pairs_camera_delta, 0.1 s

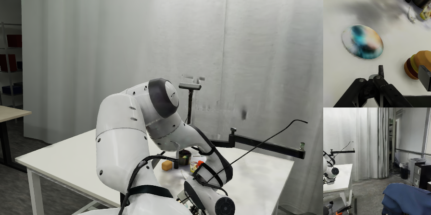R 154 414 1167, -13 29 95, 80 -53 27, 57. Camera 753, 0 -97 -25

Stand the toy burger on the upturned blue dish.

position x=+19 y=-8 z=+5 rotation rx=+0.5 ry=+6.8 rz=+13.8 grip=+14
